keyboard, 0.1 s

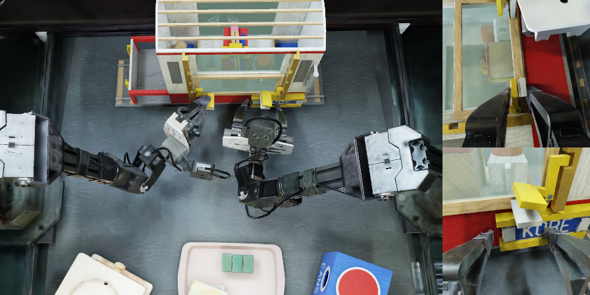R 93 910 347, 14 14 98, 99 -1 -14, 59. L -31 864 336, 65 6 76, -4 100 -5, 16. Camera 976, 0 96 26, 100 0 0

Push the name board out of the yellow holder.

R> d1 L> x16
